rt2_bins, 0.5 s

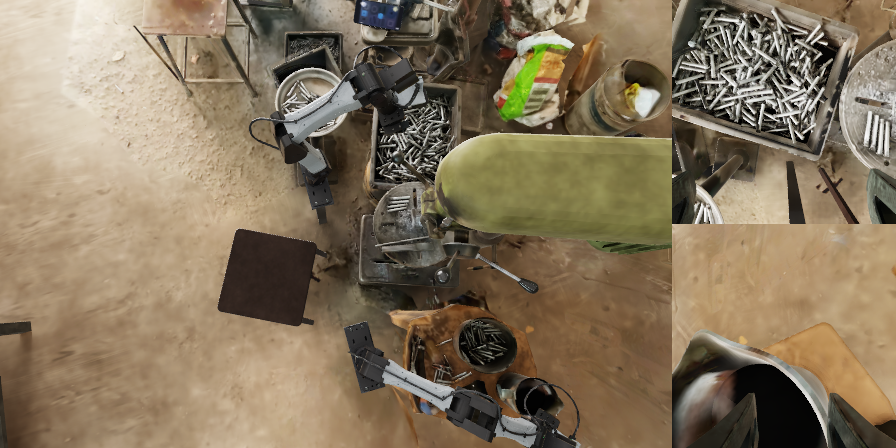R 534 -693 246, 55 -22 -81, -63 -74 -23, 39. L 263 338 631, 44 -1 -90, -3 -100 0, 90. Camera -40 -110 1666, 5 18 -98, 96 -26 0

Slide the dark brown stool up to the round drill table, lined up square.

0 117 137 173 124 128 140 152 113 102 116 127 130 115 51
